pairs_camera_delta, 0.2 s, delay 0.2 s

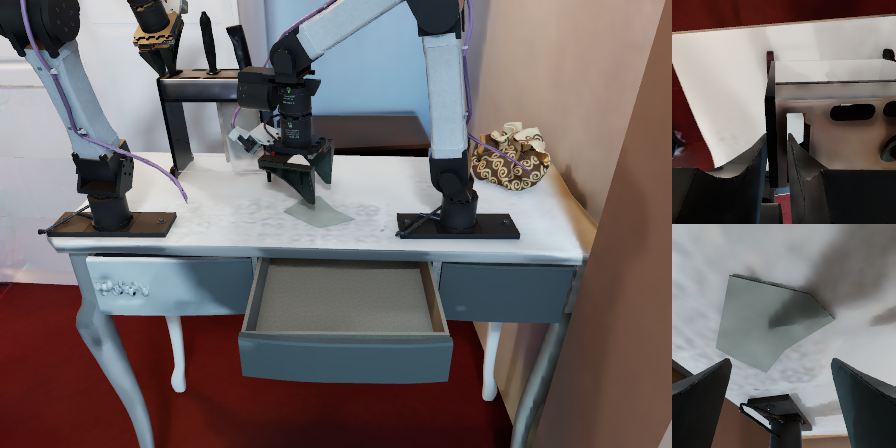R -37 -70 988, 0 86 51, 31 -48 82, 87. L -339 -304 1059, 13 57 81, 99 -1 -15, 16. Camera 489, 0 -86 -51

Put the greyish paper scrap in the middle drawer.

R: position x=+13 y=+30 z=-18 rotation rx=-0.3 ry=+18.7 rz=+9.7 grip=+1 | L: position x=+6 y=+3 z=+1 rotation rx=-0.2 ry=-1.6 rz=+2.3 grip=-16
